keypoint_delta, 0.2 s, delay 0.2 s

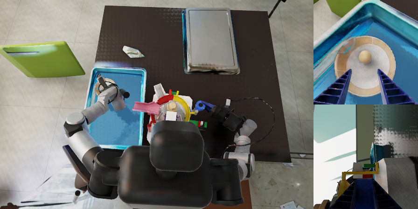R 262 1209 468, -76 1 65, 1 100 -1, 28. L -334 1266 591, -41 71 57, 81 -1 59, 49. Camera 1341, -1 94 35, 100 1 0

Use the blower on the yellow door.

R499501502500525501499470501 L498502502495501496502500501
